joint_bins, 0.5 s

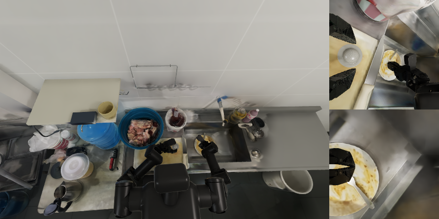R joints -9 -25 16 -66 17 37 34, 402 -377 88, 30 5 -95, 60 -79 15, 0. L joints -11 15 -46 -119 -21 65 -45, 350 -86 316, 22 -61 -76, -94 -33 -1, 60. Camera 80 26 1596, 45 -2 -89, -4 -100 0

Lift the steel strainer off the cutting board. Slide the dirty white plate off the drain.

129 132 124 144 125 112 117 0 125 131 126 129 141 129 138 162
